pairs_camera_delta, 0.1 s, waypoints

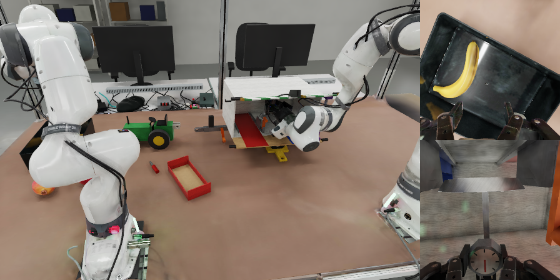R 305 -196 1218, -28 -65 71, -96 16 -24, 43. L -732 -110 1173, -2 84 54, 62 43 -66, 59. Camera 723, 1 -85 -53

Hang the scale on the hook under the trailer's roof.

R: position x=-2 y=+4 z=+3 rotation rx=-0.5 ry=-0.2 rz=-0.3 grip=-40 | L: position x=+0 y=+0 z=+0 rotation rx=+0.1 ry=+0.0 rz=-0.4 grip=+1
